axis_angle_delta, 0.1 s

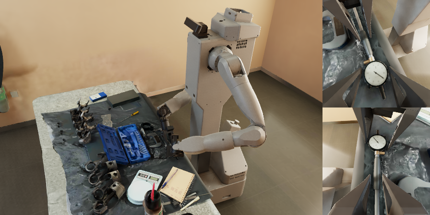R 346 150 20, 0 67 -74, 100 -1 0, 28. L 351 252 18, -21 -60 -77, -94 35 -1, 67. Camera 902 1491 1295, -29 -77 -56, -94 35 0

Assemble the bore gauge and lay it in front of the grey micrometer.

right position: 0.1 -0.2 0.0; rotation: -0.88 0.22 -0.43 0.3; gripper: 2.9
left position: -0.1 0.1 0.1; rotation: 0.39 0.62 -0.68 0.8; gripper: 6.9
